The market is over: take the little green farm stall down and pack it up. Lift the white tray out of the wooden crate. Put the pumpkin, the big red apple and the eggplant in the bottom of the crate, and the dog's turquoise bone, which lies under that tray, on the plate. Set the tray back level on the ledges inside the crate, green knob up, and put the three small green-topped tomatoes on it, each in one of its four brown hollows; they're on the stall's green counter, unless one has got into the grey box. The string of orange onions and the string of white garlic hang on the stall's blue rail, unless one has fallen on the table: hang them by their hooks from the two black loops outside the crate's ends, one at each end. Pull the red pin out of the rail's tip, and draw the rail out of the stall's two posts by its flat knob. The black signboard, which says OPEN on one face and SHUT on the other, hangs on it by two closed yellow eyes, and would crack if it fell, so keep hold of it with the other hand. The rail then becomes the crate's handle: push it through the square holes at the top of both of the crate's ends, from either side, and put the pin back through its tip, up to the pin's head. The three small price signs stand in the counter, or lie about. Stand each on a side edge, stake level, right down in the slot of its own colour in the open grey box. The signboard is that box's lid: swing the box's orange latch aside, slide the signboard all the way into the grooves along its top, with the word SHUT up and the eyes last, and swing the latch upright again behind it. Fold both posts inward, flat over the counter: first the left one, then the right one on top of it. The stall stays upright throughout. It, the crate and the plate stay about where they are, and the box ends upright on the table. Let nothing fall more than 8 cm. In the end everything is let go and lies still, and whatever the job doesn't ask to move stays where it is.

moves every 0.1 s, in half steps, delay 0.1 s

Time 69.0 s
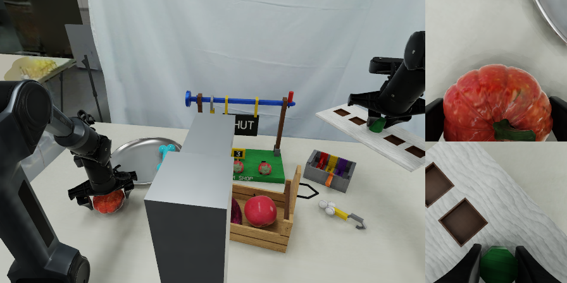C534 R595578385514586550596500473026 L427637380488597522589500546081

L502500498500500500487
L500500498500500500487
L500500498500500500488
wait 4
L502476500
L502454500
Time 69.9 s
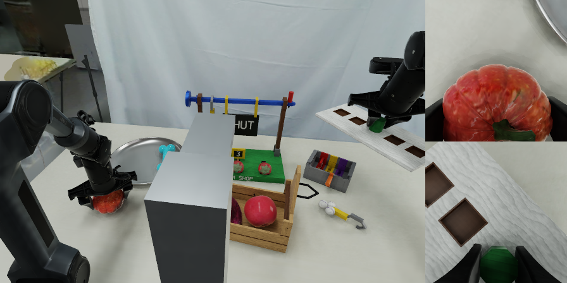C534 R595578385514586550596500473026 L427636380488597523589500546080

L519442509501504496490
L538442523503508490490
L579434545506520483490
L612426563507530479490
